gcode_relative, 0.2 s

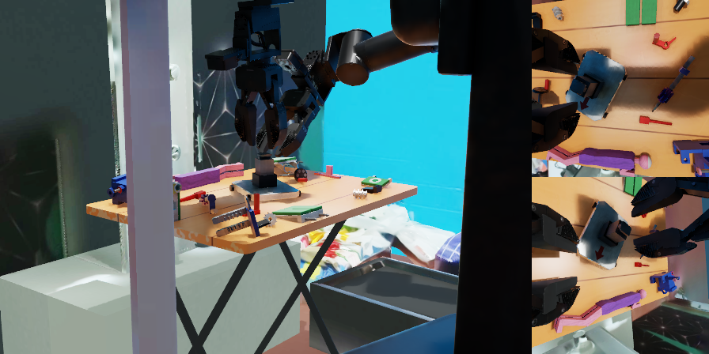R 487 -64 71, -13 70 -70, 98 18 0, 37. L 402 29 108, 6 -9 -99, 97 23 4, 42. Camera -696 858 311, 78 -60 -20, -61 -79 0

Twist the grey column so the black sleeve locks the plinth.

T1 G91 G1 X0.0 Y0.0 Z0.0 A0.0 B0.0 C0.0 S38.1
T2 G91 G1 X0.3 Y0.4 Z1.1 A1.4 B0.9 C-7.3 S43.5
